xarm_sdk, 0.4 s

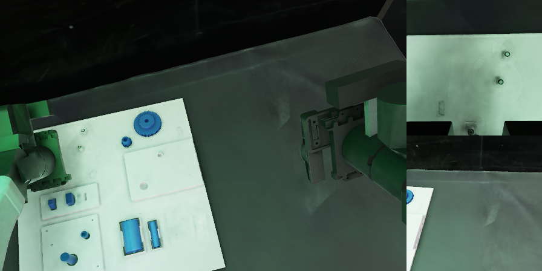R 340 -244 236, 76 1 -65, 1 -100 0, 73. L 500 202 57, 47 -4 -88, -9 -100 0, 10. Camera 182 -7 757, 41 -11 -91, -31 -95 -2
right.set_servo_cartesian([340.2, -243.9, 236.4, -179.9, -49.2, 0.8])
right.set_gripper_position(844)
left.set_servo_cartesian([500.0, 201.7, 56.9, 180.0, -28.0, -5.2])
left.set_gripper_position(114)

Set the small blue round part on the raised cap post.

right.set_servo_cartesian([340.1, -243.8, 236.1, -179.9, -49.1, 0.8])
left.set_servo_cartesian([501.7, 206.7, 45.9, 180.4, -27.6, -5.1])
left.set_gripper_position(0)
